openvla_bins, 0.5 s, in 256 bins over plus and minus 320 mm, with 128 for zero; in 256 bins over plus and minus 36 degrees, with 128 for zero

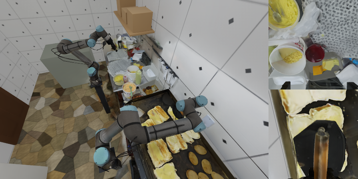R 437 188 993, -7 36 93, -97 18 -14, 21. L -231 -516 1348, 47 42 78, -31 -75 59, 88. Camera 1232, 0 -63 -78

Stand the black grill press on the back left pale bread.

129 134 134 128 128 128 0 128 128 128 128 128 128 255
